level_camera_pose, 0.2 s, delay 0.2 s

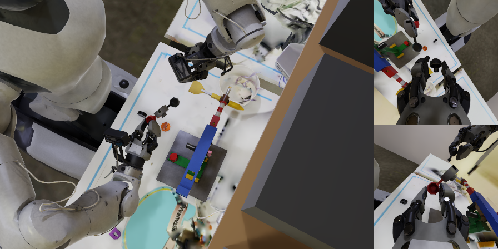R -110 974 301, 33 -2 94, 86 -40 -31, 28. L -14 891 424, -60 78 -15, -46 -18 87, 28. Camera 1199, 0 96 29, 100 0 0
R472743325533498594586460469028 L496723356440578485454482587028

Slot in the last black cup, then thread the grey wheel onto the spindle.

R472743325533499594586460469000 L485721346433568471446481582000
